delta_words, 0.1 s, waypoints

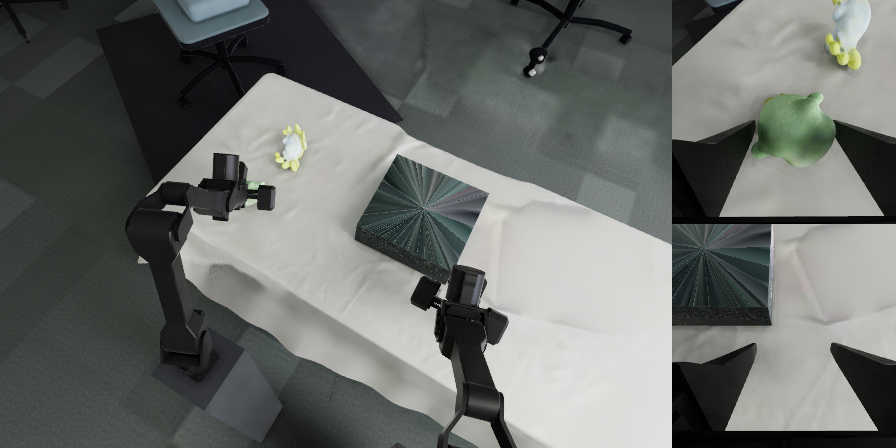R 268 898 339, 30 79 54, 87 0 -49, 86. L -239 954 664, 7 77 64, 99 0 -11, 86. Camera 996, 0 86 51, 100 0 0

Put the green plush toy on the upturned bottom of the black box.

R right 2 near 2 tipaway 0 L right 2 down 10 away 10 tipaway 0 close 1
